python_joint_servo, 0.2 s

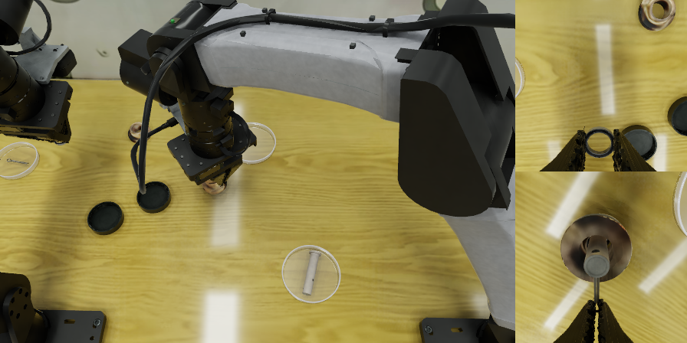R joints 60 130 114 -75 0 24, 218 67 68, -1 -2 -100, 58 -81 1, 5. L joints -4 75 58 -61 0 -1, 254 296 122, 20 -1 -98, -6 -100 0, 20. Camera -86 1 564, 54 2 -84, 2 -100 0
right.servo_j([1.044, 2.271, 1.985, -1.302, 0.007, 0.415])
right.gripper.move(0.005)
left.servo_j([-0.066, 1.307, 1.012, -1.062, -0.001, -0.011])
left.gripper.move(0.020)

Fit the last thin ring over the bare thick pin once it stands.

right.servo_j([1.041, 2.290, 2.014, -1.314, 0.008, 0.405])
right.gripper.move(0.000)
left.gripper.move(0.000)
